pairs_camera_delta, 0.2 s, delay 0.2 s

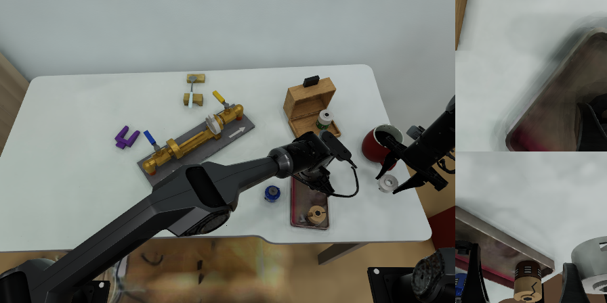R 374 70 650, -31 67 68, 61 69 -40, 40. L 226 69 753, 30 31 90, 53 73 -43, 25. Camera 728, -3 -48 -87

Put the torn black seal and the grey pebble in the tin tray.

R: position x=+0 y=+0 z=+0 grip=-40 | L: position x=+8 y=+1 z=+5 rotation rx=+1.2 ry=+1.8 rz=-0.3 grip=-2
